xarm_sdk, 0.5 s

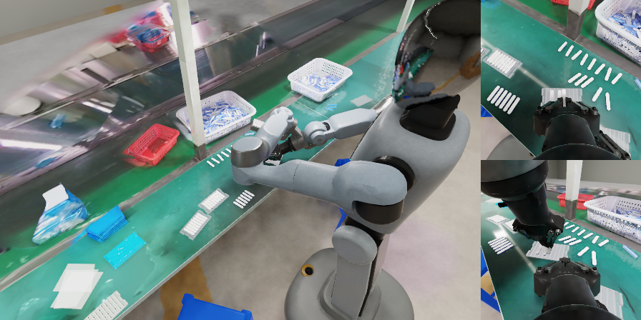R 524 -86 11, 64 50 -59, 61 -79 0, 0. L 527 -32 23, 33 17 -93, 46 -89 0, 8. Camera -13 731 1016, 43 -55 -72, -79 -61 0
right.set_servo_cartesian([524.0, -86.4, 10.7, -179.6, -54.2, 37.6])
right.set_gripper_position(0)
left.set_servo_cartesian([527.4, -31.8, 23.2, 179.8, -22.0, 27.6])
left.set_gripper_position(63)

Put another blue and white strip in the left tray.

right.set_servo_cartesian([523.8, -86.3, 10.6, -179.6, -54.2, 37.6])
left.set_servo_cartesian([526.8, -32.4, 24.1, 179.8, -22.0, 27.6])
left.set_gripper_position(187)
